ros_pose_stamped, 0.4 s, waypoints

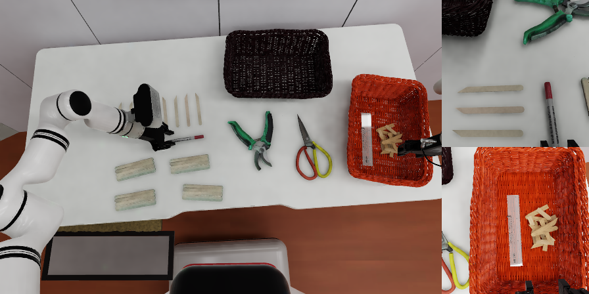R 313 -446 160, 9 -1 -100, -15 -99 0, 35. L 422 145 33, 8 -44 -89, -99 -10 -3, 26. Camera 146 -5 853, 28 1 -96, -5 -100 -2
right_pose: {position: {x: 0.3134, y: -0.4465, z: 0.1596}, orientation: {x: 0.996, y: -0.074, z: 0.045, w: 0.002}}
right_gripper: {position: 0.0346}
left_pose: {position: {x: 0.4224, y: 0.1446, z: 0.0331}, orientation: {x: 0.720, y: -0.655, z: 0.182, w: 0.142}}
left_gripper: {position: 0.0263}

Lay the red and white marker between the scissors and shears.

right_pose: {position: {x: 0.3138, y: -0.4457, z: 0.1593}, orientation: {x: 0.996, y: -0.073, z: 0.046, w: 0.003}}
right_gripper: {position: 0.0340}
left_pose: {position: {x: 0.4218, y: 0.1327, z: 0.0131}, orientation: {x: 0.722, y: -0.651, z: 0.185, w: 0.142}}
left_gripper: {position: 0.0258}
